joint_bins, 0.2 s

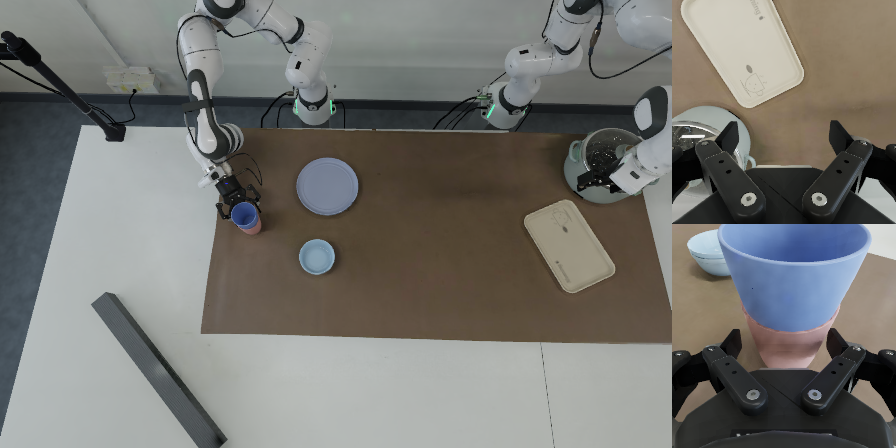R joints 69 -52 -103 -136 41 162 -120, 554 -606 55, 73 50 -46, 57 -82 1, 87. L joints 4 -4 -6 -99 0 93 4, 529 424 321, -4 1 -100, -5 -100 -1, 88. Camera 953 -294 1300, -30 -1 -95, -2 100 0

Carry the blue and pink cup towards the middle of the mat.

128 127 128 128 127 127 129 139 128 128 128 128 128 128 128 255
